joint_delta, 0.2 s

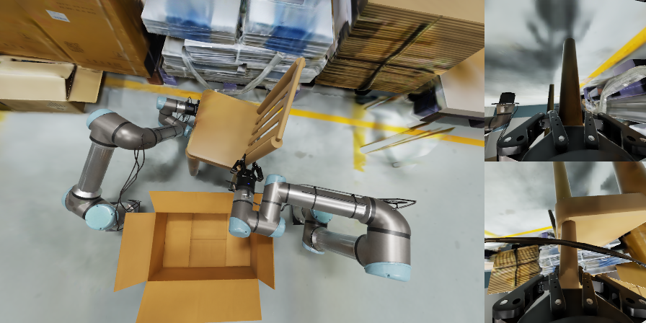R joints 165 -95 108 -110 -159 93, 228 -131 533, 91 -20 -36, 27 95 16, 43. L joints 58 -31 84 -198 -142 33, 631 53 178, 1 -94 -35, 100 -1 7, 47. Camera 3 -4 1330, 25 -12 -96, -3 -99 11

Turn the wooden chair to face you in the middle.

R477459582263520296460 L498474568412548449460
